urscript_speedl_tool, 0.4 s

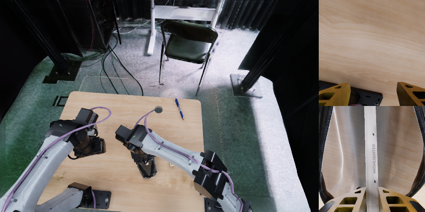R -48 751 156, 4 100 -8, 95 -1 32, 11. L -262 696 171, -1 100 0, 97 1 23, 50. Camera 828, 2 87 50, 100 -2 0

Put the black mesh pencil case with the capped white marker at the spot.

speedl(in_tool([0.001, 0.000, 0.001, 0.00, 0.00, 0.01]), a=5) # right
rq_move(183) # right
speedl(in_tool([0.000, 0.000, 0.000, 0.00, 0.00, 0.00]), a=5) # left
rq_move(118) # left
